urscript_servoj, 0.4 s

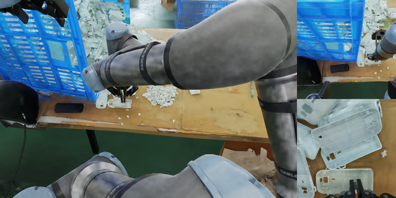R joints -39 -124 -91 -55 90 46, 519 173 36, 0 1 -100, 8 -100 -1, 8. L joints -45 -52 -109 -86 71 41, 371 308 441, 49 3 -87, 0 -100 -3, 88. Camera -119 2 714, 69 7 -72, 11 -99 1
servoj([-0.6859, -2.1573, -1.5947, -0.9581, 1.5743, 0.8028]) # right
rq_move(233) # right
servoj([-0.7787, -0.9082, -1.9081, -1.4975, 1.2327, 0.7218]) # left
rq_move(0) # left

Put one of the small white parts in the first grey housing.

servoj([-0.6856, -2.1646, -1.5941, -0.9542, 1.5743, 0.8038]) # right
rq_move(255) # right
